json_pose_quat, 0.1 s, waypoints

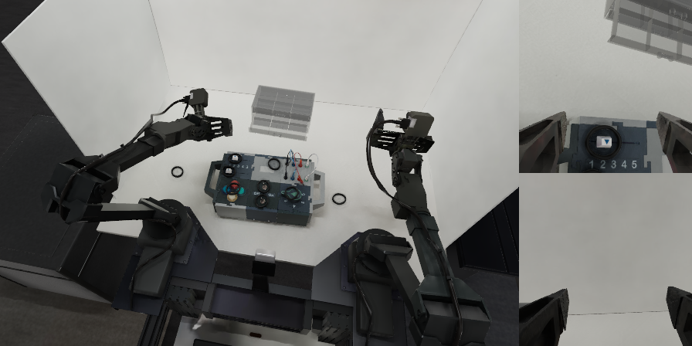R 293 -284 373, 100 4 -3, 4 -100 -6, 67. L 298 202 228, 66 -19 -72, 4 -96 28, 62. Camera -340 -30 976, 55 9 -83, 16 -99 0
{"right": {"position": [0.293, -0.284, 0.373], "rotation": [0.037, -0.717, 0.006, -0.696], "gripper": 0.067}, "left": {"position": [0.298, 0.202, 0.228], "rotation": [0.126, 0.926, 0.070, 0.349], "gripper": 0.062}}

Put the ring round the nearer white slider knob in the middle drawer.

{"right": {"position": [0.293, -0.284, 0.374], "rotation": [0.037, -0.716, 0.006, -0.697]}, "left": {"position": [0.280, 0.184, 0.196], "rotation": [0.100, 0.961, 0.093, 0.242], "gripper": 0.061}}
